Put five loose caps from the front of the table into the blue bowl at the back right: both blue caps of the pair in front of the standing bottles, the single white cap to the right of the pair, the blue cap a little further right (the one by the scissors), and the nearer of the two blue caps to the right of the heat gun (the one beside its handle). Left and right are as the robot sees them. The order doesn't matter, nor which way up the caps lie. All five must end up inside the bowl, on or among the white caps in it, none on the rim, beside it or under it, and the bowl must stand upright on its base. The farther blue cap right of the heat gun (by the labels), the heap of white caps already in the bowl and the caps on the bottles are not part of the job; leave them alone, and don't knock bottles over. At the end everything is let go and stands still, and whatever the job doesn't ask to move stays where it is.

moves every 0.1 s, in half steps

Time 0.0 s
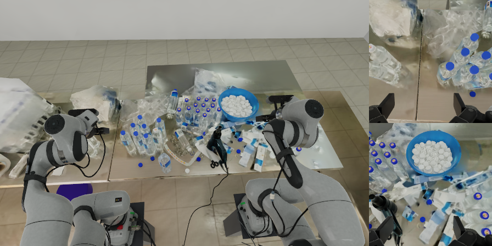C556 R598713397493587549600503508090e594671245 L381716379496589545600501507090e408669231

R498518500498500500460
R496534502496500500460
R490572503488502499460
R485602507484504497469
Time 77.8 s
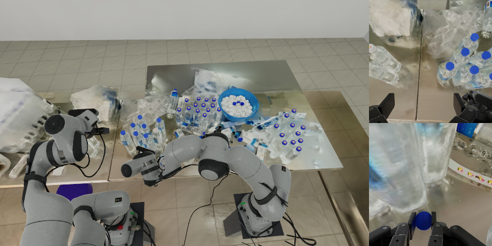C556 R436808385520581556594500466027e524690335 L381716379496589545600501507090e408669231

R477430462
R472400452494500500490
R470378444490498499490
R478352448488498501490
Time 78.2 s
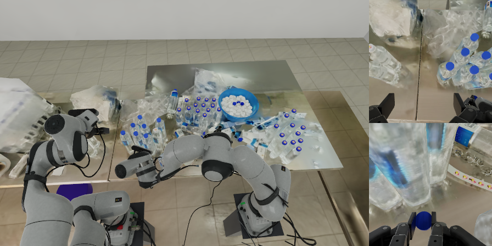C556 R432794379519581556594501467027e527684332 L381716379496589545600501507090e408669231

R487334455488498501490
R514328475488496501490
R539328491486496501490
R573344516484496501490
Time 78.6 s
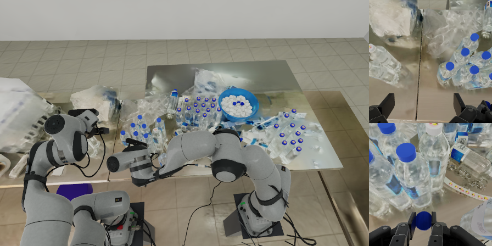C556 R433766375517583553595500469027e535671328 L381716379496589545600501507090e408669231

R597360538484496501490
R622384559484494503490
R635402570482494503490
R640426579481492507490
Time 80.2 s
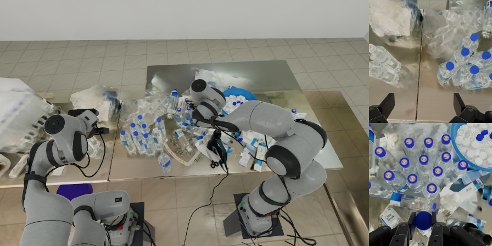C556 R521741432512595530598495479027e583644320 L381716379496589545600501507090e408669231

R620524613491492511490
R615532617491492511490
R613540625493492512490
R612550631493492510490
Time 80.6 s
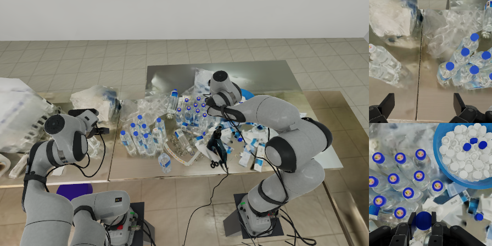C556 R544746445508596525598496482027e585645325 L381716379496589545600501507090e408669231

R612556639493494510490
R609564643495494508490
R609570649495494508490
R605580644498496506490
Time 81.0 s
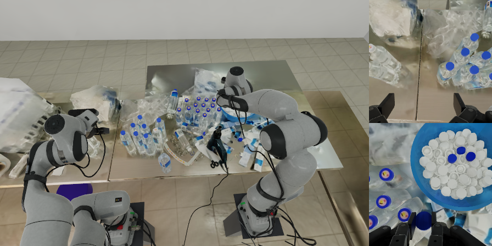C556 R565756459506598520599497484027e586648336 L381716379496589545600501507090e408669231

R602586640500496506490
R588594629502496506490
R577598618504498504490
R558596601504498504490
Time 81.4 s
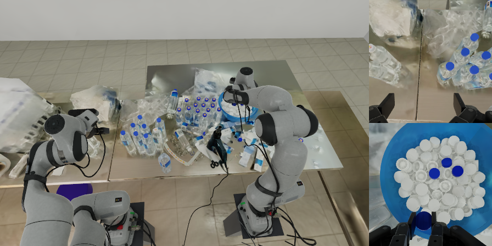C556 R581770471505598518599498485027e587655350 L381716379496589545600501507090e408669231

R543592590506498504490
R526578576506498504490
R517566567506498504490
R509550561506498504490
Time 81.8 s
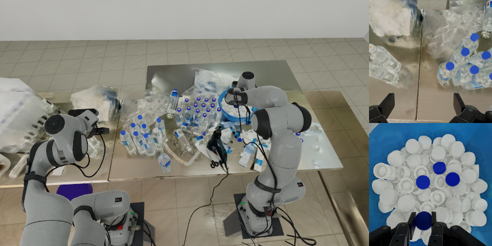C556 R587782475505598518599498485027e587661359 L381716379496589545600501507090e408669231

R506540557506498504490
R504530552506498504490
R502524550508498505490
R498516548508498505490
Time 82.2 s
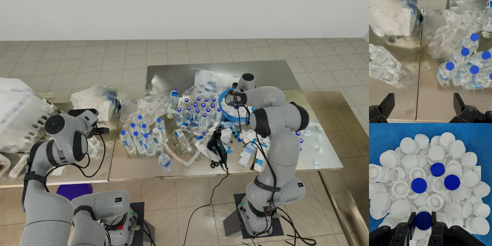C556 R588786477505598518599498485027e587663361 L381716379496589545600501507090e408669231

R496512546508498505490
R495508544506498504490
R495506544506498504490
R495506544506498504490
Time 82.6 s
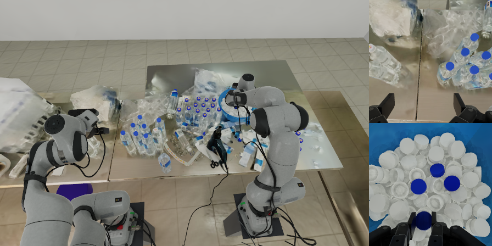C556 R588786477505598518599498485027e587664362 L381716379496589545600501507090e408669231

R495506542506498504490
R495506540506500504490
R496504532
R496500520
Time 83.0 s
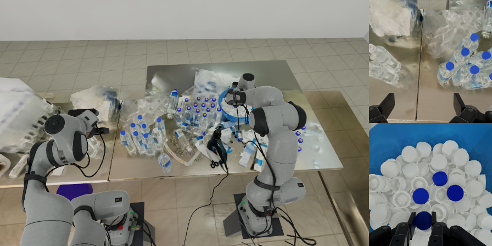C556 R588788482503598520599500486027e587666364 L381716379496589545600501507090e408669231

R497496510
R498494500
R498494496
R498494494
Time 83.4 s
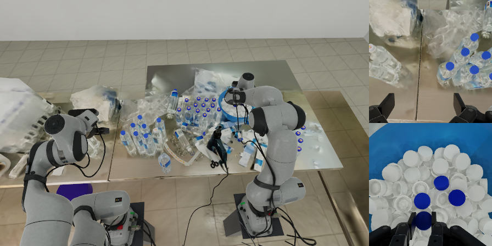C556 R588788483503598521599500486027e587667365 L381716379496589545600501507090e408669231

R501496492
R501496492
R501496492
R501496492
R501496492
R501496492
R501496492
R501496492
R501498492
R500498494
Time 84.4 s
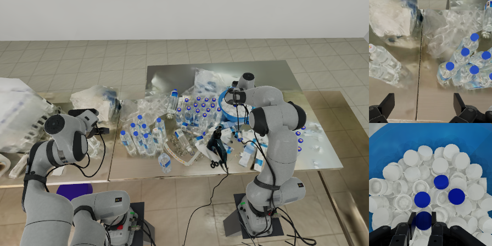C556 R588787483503598521599500486027e587666365 L381716379496589545600501507089e408669231

hold
hold
hold
hold
hold
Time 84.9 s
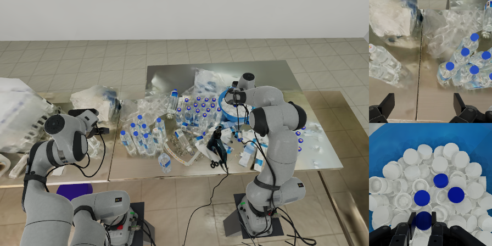C556 R588787482503598520599500485027e587666364 L381716379496589545600501507089e408669231

R500502502500500498534
R500500502500500498534
R500500502500500498534
R500498502500500498526
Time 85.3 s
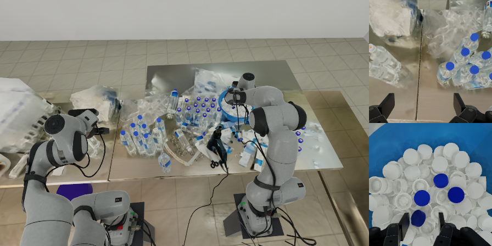C556 R588787482503598520599500485054e587666364 L381716379496589545600501507089e408669231

R500482502500500498512
R500466502
R500428494
R501398482
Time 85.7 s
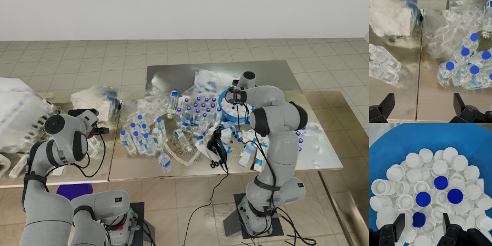C556 R587782483502598522599501485061e588664362 L381716379496589545600501507089e408669231

R501374464
R502362448
R505374438
R507392430
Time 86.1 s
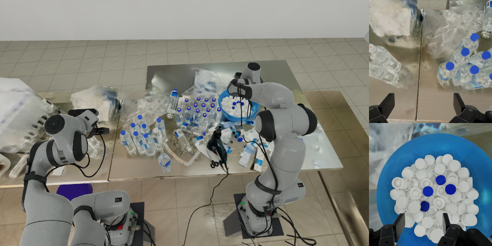C556 R586763478501598522599503486061e589656352 L381716379496589545600501507089e408669231

R511428441496500494500
R512456451496500494500
R512482469496500494500
R513496481496500494500
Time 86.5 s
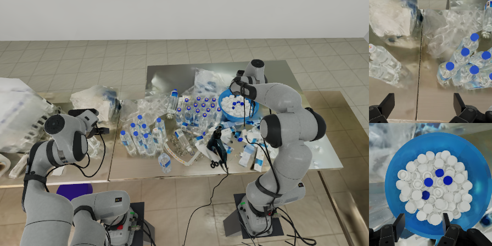C556 R586754472500598522599503486061e590651344 L381716379496589545600501507089e408669231

R513502491497500492500
R512504495497500492500
R512500497497500492500
R512500497498502494500
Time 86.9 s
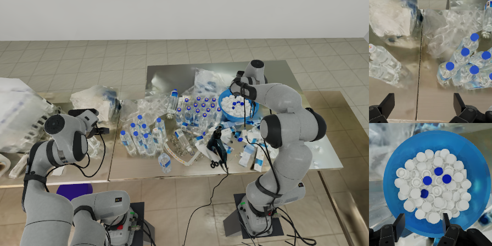C556 R587755471501598521599502487061e590651344 L381716379496589545600501507089e408669231

R510500499
R506498500
hold
hold
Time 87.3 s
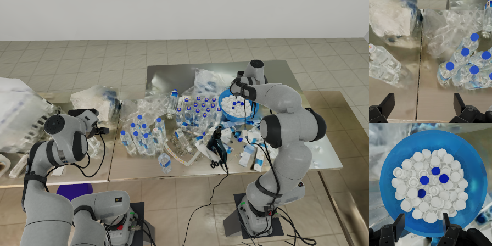C556 R588755471503598521599500486061e590651344 L381716379496589545600501507089e408669231

hold
hold
hold
hold
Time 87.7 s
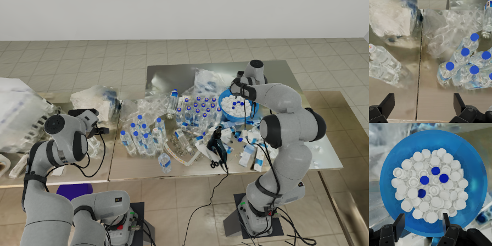C556 R588755471503598521599500486061e589651344 L381716379496589545600501507089e408669231

hold
hold
hold
hold
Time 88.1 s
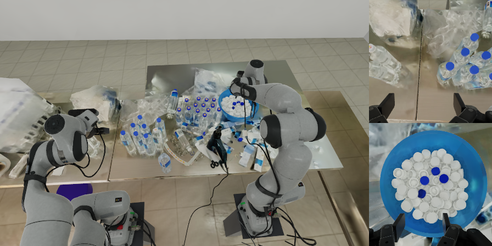C556 R588755471503598521599500486061e589651344 L381716379496589545600501507089e408669231

hold
hold
hold
hold
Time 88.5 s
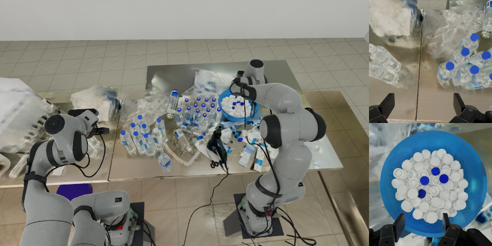C556 R588754471503598521599500486061e589651344 L381716379496589545600501507089e408669231

hold
hold
hold
hold
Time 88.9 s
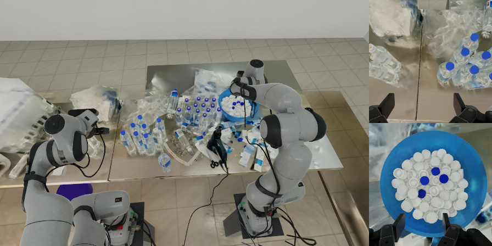C556 R588754471503598521599500486061e589651344 L381716379496589545600501507089e408669231

done
